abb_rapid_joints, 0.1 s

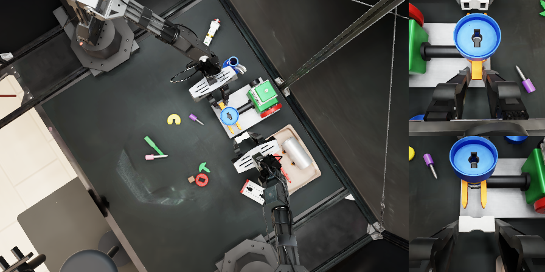R joints -37 9 33 46 25 108, 210 -75 55, 3 57 -82, 100 -6 0, 45. L joints 37 13 26 -40 34 -107, 214 55 63, -4 -55 -83, -100 5 1, 16. Camera 92 -31 1059, 2 3 -100, 84 -55 0
T_ROB_R: MoveAbsJ [-37.4,8.7,32.5,45.5,24.6,107.6], vmax, fine, tool0;
T_ROB_R: g_MoveTo 45.2;
T_ROB_L: MoveAbsJ [37.3,12.6,25.7,-40.4,33.7,-106.8], vmax, fine, tool0;
T_ROB_L: g_MoveTo 15.8;

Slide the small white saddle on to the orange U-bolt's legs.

T_ROB_R: MoveAbsJ [-36.3,9.7,31.1,44.3,24.8,109.7], vmax, fine, tool0;
T_ROB_R: g_MoveTo 0.0;
T_ROB_L: MoveAbsJ [36.9,12.8,25.5,-40.7,33.1,-106.9], vmax, fine, tool0;
T_ROB_L: g_MoveTo 0.0;
